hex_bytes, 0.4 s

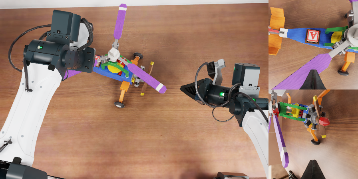R 153 731 282, -77 49 40, 54 84 1, 0. L -156 667 354, 8 89 45, 98 1 -18, 0. Camera 904, -1 93 36, 100 1 0

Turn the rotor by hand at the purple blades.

800800800800800800FFF7FE7F580D8027EE7F1FFF
